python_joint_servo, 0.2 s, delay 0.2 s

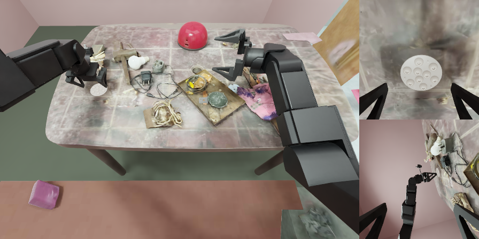R joints -33 12 9 -71 -103 -27 69, 664 -93 179, 29 95 -14, -25 -7 -96, 97. L joints 59 -38 -75 50 78 11 -68, 660 378 36, 5 0 -100, 0 -100 0, 91. Torso joints 59. Base. Camera 219 26 531, 49 0 -87, 1 -100 0
right.servo_j([-0.582, 0.216, 0.160, -1.235, -1.792, -0.480, 1.200])
right.gripper.move(0.097)
left.servo_j([1.027, -0.667, -1.303, 0.869, 1.357, 0.184, -1.181])
left.gripper.move(0.091)
torso.move(0.059)
base.move(0.000, 0.000, 0.000)

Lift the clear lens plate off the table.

right.servo_j([-0.584, 0.216, 0.163, -1.232, -1.794, -0.480, 1.200])
right.gripper.move(0.098)
left.servo_j([1.024, -0.650, -1.305, 0.836, 1.357, 0.165, -1.164])
left.gripper.move(0.083)
